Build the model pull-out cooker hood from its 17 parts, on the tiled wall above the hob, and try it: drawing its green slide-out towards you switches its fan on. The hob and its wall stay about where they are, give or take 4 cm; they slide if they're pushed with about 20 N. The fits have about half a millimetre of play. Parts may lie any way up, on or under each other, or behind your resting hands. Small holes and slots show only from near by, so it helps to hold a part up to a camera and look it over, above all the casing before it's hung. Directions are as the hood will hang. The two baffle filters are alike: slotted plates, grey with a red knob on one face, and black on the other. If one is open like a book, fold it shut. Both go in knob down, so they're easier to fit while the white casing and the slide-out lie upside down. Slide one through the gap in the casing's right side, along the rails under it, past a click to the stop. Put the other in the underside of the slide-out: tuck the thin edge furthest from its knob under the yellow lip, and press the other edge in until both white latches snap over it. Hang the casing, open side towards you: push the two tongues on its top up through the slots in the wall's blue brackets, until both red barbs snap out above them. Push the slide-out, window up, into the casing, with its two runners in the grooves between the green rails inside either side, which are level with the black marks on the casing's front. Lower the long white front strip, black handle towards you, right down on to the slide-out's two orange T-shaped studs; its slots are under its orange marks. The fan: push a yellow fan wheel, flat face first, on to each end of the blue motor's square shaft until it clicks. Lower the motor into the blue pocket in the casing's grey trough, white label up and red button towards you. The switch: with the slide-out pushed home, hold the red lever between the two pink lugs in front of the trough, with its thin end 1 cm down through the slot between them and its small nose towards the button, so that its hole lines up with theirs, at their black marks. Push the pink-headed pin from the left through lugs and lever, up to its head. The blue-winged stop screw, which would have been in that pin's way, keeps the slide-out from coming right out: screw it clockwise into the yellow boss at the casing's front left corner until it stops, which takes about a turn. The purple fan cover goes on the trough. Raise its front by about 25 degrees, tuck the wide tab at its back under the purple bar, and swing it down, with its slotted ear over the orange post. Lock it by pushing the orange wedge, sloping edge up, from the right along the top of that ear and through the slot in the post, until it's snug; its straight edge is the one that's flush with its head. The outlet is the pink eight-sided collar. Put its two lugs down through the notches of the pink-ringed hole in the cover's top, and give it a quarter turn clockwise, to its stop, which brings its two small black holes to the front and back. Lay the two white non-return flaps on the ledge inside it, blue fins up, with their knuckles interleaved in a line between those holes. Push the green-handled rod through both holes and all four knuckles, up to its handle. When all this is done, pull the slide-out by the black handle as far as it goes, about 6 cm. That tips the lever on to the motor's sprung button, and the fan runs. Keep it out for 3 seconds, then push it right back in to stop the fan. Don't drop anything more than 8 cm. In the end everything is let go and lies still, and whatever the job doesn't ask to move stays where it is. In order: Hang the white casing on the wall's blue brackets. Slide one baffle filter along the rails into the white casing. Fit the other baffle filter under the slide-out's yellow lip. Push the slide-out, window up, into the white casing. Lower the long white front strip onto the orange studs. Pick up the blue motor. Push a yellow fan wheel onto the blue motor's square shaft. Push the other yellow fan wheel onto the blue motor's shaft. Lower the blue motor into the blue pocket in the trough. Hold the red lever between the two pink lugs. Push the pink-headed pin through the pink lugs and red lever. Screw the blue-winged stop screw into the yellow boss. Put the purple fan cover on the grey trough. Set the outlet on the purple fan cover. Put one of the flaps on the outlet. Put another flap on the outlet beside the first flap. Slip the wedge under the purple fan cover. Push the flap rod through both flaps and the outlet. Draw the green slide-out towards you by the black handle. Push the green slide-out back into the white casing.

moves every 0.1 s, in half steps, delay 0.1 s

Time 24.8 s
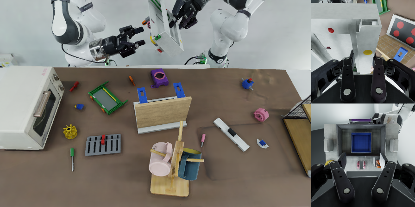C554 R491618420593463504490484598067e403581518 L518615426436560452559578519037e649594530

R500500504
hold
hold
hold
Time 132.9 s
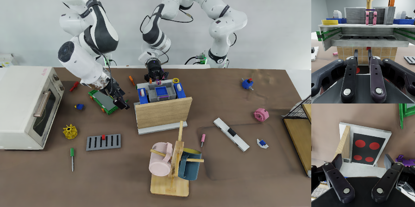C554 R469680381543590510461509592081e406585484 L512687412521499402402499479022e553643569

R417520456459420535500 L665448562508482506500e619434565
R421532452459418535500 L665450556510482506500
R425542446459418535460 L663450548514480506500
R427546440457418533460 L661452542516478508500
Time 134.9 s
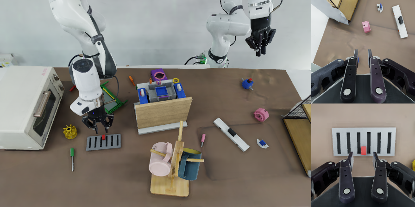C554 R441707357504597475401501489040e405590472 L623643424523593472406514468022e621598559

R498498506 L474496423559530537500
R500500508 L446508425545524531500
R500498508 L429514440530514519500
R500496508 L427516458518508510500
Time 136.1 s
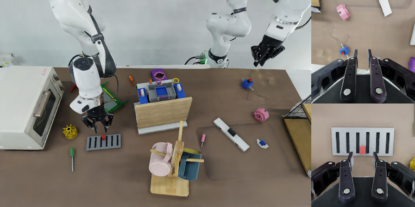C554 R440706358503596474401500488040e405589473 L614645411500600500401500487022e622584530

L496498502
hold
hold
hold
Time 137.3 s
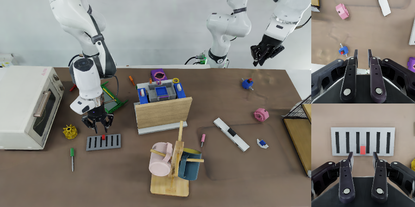C554 R440708358503597474401501489040e405590472 L613645411500600501401500486022e623584529

R500548482
R502542480
R502532480
R503526478
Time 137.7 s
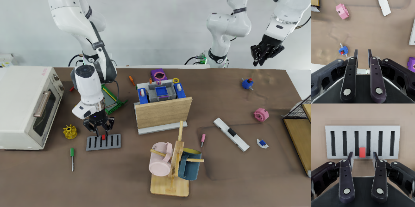C554 R440715357504597475401501489040e406592468 L613645411500600500401500486022e623584530

R502518480
R502510482
R502504484
R502502484
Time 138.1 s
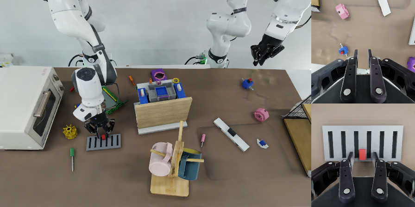C554 R441718357504597475401501489040e406593466 L613645411500600500401500486022e623584530

R500502484
R500502484
R500504486
R502504490
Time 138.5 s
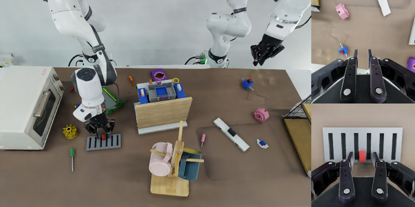C554 R441718355503596474401500489040e406594466 L613645411500600500401500486022e623584530

R502504496
hold
hold
R498496502
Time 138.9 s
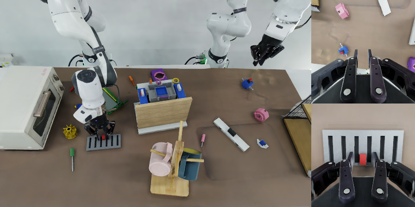C554 R441718354503596474401500488040e406594465 L613645411500600501401500486022e623584530

R498496502
R498496502
R498498502
R498498502
R498498502
R498498502
R500498504500500502460
R500498504500500502460
R500498504500500502461
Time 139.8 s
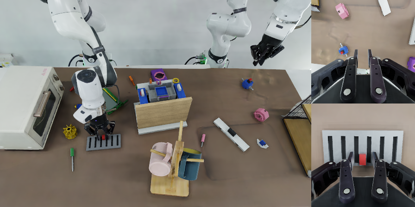C554 R441718354503596474401500488031e406594464 L613645411500600501401500486022e623584530

R500498504502500500477
R498498502502500500487
R498498502502500500487
R498496502502500500487
R498498502
R498498502
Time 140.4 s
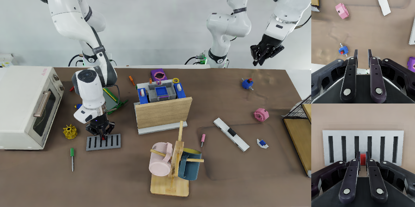C554 R441718354503596474401500488013e406594465 L613645411500600500401500486022e623584530

hold
hold
hold
hold
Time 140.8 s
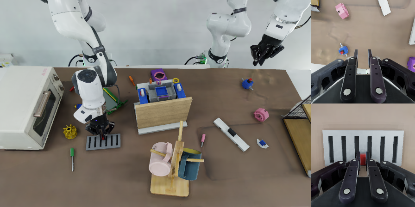C554 R441718355502597474401499489013e406594465 L613645411500600500401500486022e623584530

hold
hold
R500488500 L478506503500498502478
R502478500 L458514507498498508478
R500464500 L420526512498498514480
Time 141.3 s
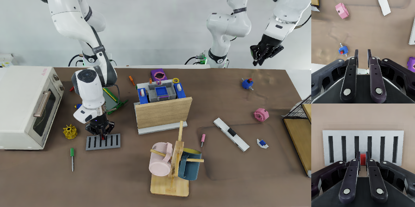C554 R441718354502597474401499489013e406594465 L612645411500600500401500486012e623584530

R502452502 L388536517498498520500
R502430504500496500490 L363544523497498524500
R504414506500492500490 L351548527495496526500
R499408524502470506490 L347550527495496526500
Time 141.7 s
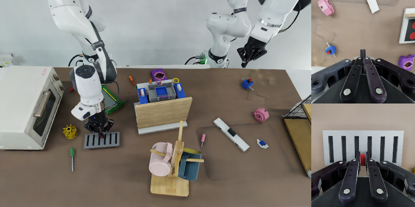C554 R440710354502597474401499489013e406592469 L597651413493600499401493485000e623585531

R495410542502450510490 L349550527495496526500
R491426562502430512490 L351548527497496526500
R486440578502420514490 L351548525497496526500
R480458590500414516490 L351548525497496526500
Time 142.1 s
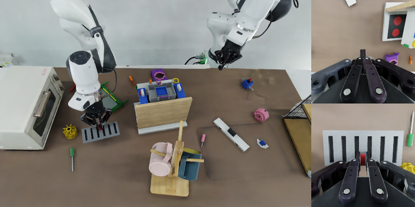C554 R440696358504597476407495464013e405587478 L574659416482598496403481484000e624585533

R478468596500412518490 L351548523497496524500
R478474598500412518490 L353550521499496524500
R480478598500412520490 L352552517499496524500
R480482598500412518490 L352556511501496524500
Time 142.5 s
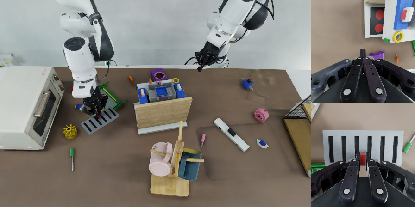C554 R438691370506598479433488426013e404583490 L552665421471595493406470484000e624585531

R480484596500410518490 L350560505501496522500
R482488596500410518490 L348564501502496520500
R482490596500410518490 L344566498502496520500
R484496596498412516490 L342568496504496520500
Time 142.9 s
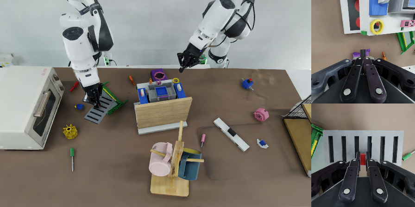C554 R435688384504598483481484403013e404581503 L528673425459590490411457484000e620583525

R484500596498412516490 L342570496504496520500
R484506594500412516490 L344572494502496518500
R484510594500410516490 L342572490502498518500
R486520588500412516490 L338572486500498518500
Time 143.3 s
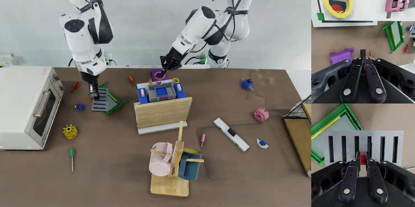C554 R433688397503599486528485405013e402581514 L506681429449586488417448481000e611582515

R484530584498414516490 L336572482500500518500
R486548566498430514490 L334576480498500518500
R487562550496446512490 L334580478498500518500
R489568524494466508490 L333584476496498518500
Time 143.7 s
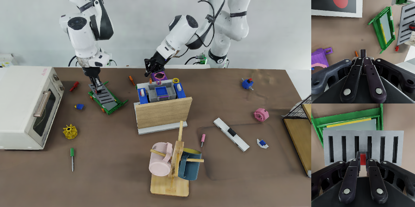C554 R432693407503599488559489420013e400582520 L488688431442580488422440481000e599582506

R490570508494480506490 L333588476496498516500
R492550498494488504490 L335592472496498516500
R496534492496492504490 L337594470496498516500
R498520488496494504490 L351592463496496516500
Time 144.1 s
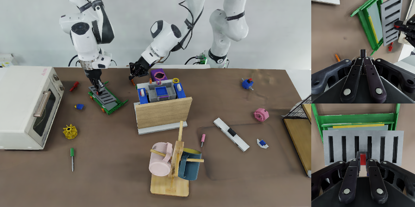C554 R431701411502599488566489426013e400582520 L466696433434574486428433482000e581588497

R498512486496494504490 L363590457498496514500
R498508486496494502490 L389584449498496512500
R500508486496494502490 L409580444498496510500
R500510490 L435570443498496506500
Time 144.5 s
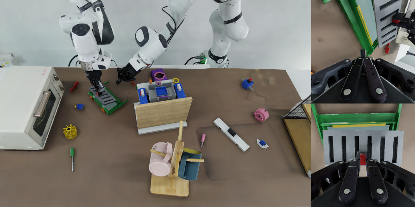C554 R430702410502599487568489427013e400582519 L448707432429569486433428482000e566598489

R500508494 L451562445498496504500
R500506496 L465554449
L473548453
L481540458
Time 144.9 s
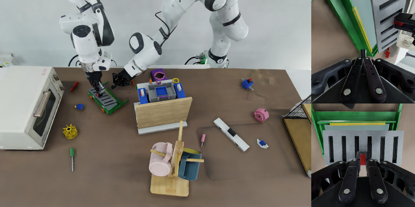C554 R431703409501599486569489428013e400581517 L443711429428568486434427482000e561603485

L487534462
L491532466
L493530468
L493530468
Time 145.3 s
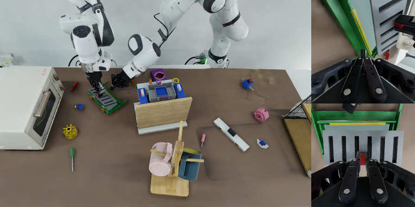C554 R430703409501599486569489428013e400581517 L441712428428568485434427482000e559605484

L493530468
L493530472
L492524480
L494514488
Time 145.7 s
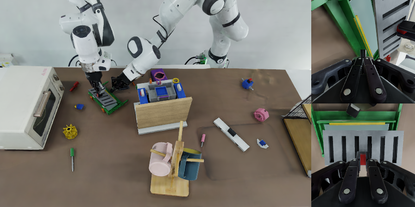C554 R431703409501599486569489428013e400581517 L441715424428568484435427481000e558607482

L496502498
L498494502
L502492506
L502494506
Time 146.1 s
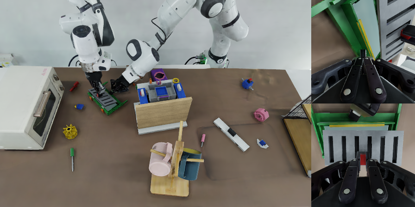C554 R431703409501599486569489428013e400581517 L440716423428568484435426481000e557609481

L502494506
L502494506
L502494506
L504494506
L504494506
L504494504
L504494504
L504496504
L506498504
L506500504
L506502504
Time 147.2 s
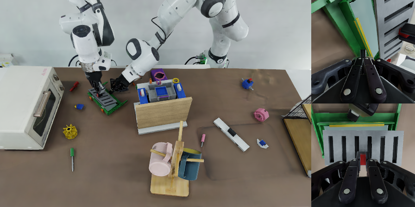C554 R431703409501599486569489428013e400581517 L440715424428567484435426482000e557608481

L504502502
hold
hold
hold
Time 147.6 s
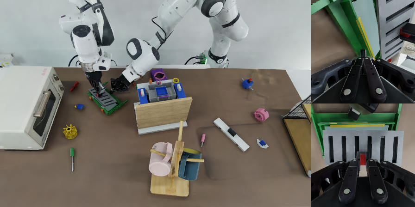C554 R430703409501599486569489428013e400581517 L441716424428568484435427482000e557608482

hold
R498502498
R496502494
R496502494
R498502494
R498502494
R500502494
R500502494
R500502494
R500502494
R500502494
R500502494
R500504494
R500504496
R500504496
R500504496
R500510498
R498514500
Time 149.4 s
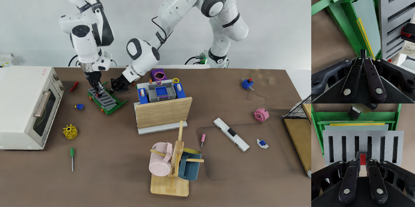C554 R430703408501599486569489428013e400581517 L441716424428568484435427481000e557608482

R498516500
R498518500
R498518502498498498490
R498520504
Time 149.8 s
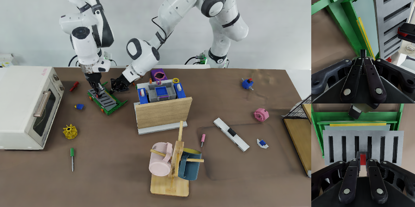C554 R430704408501599487569490428013e400581516 L441716424428568484435427481000e557608482

R496520506
R496522508
R498516508
R500512508
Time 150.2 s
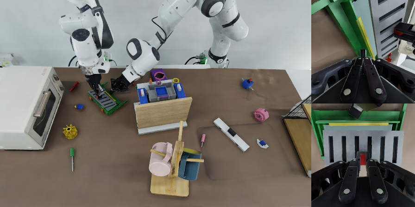C554 R429707408502599487569490429013e400581514 L441716424428568484435426481000e557608482

R500506506
R500504506
R498504508
R496504510
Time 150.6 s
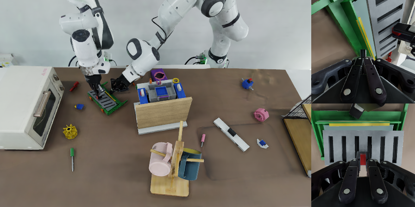C554 R429707408502599487569490429013e400581514 L441716424428568484435426481000e557608482

R494504512
R494502514
R496500512
R498498510
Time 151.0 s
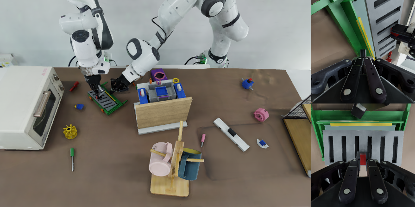C554 R428708409502599487569490429013e400581514 L440716424428568484435426481000e557608482

R500498508498500500490
R500500508500500502490
R500502508502500504490
R500502506504500506490
R502504506506500508490
R502506506508500508490
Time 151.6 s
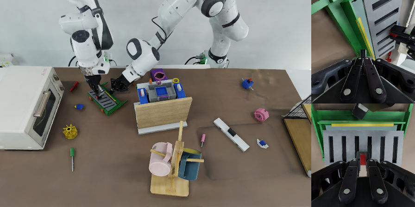C554 R428709410501599487570490429013e400581514 L440716424428568484435426482000e557608482

R502508504510502508490
R500508502510504510490
R500510498510504510490
R502512496510504510490
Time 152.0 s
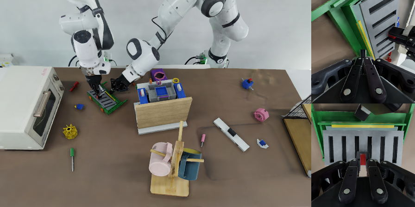C554 R428709410499599489571493430013e400581513 L440716424428568484435426482000e557608482

R502512496510504508490
R502512496508506508490
R502508496506506506490
R502506496506506506490
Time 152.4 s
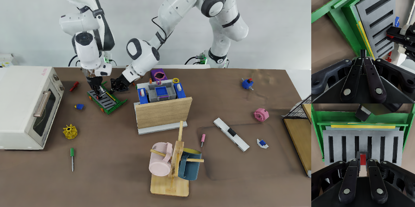C554 R428710410497600491572496430013e401581511 L440716424428568484435426482000e557608482

R502506496504506504490
R502506496504506504490
R502506498504504504490
R502504498
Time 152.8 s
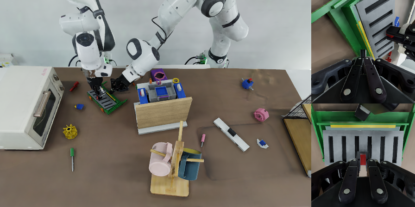C554 R428710410496600492571498429013e402581510 L440716424428568484435426482000e557608482

R502504498
hold
hold
hold
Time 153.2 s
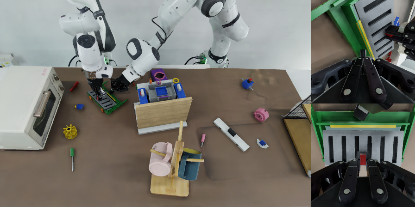C554 R428711410495600494570499429013e402581509 L440716424428568484435426482000e557608482

hold
R502498502
R502496502
R506496506498502500490
R508496510
R510496510
R510496512500498500490
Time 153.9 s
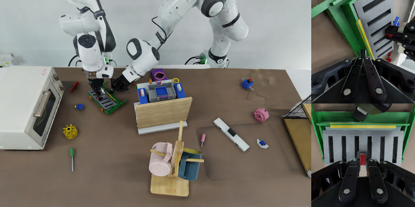C554 R429711410494600494570500428013e402581509 L440716424428568484435426482000e557608482

R510496512
R510496514500496500490
R512496516500498498490
R514496520500500498490
R515496522
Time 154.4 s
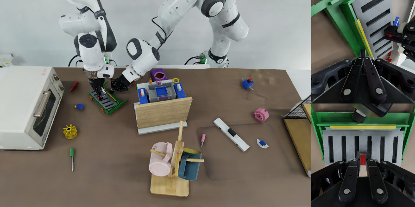C554 R430711410494600494570500428013e402581509 L440716424428568484435426482000e557608482

R515496522
R512494518
R508492516
R506492516
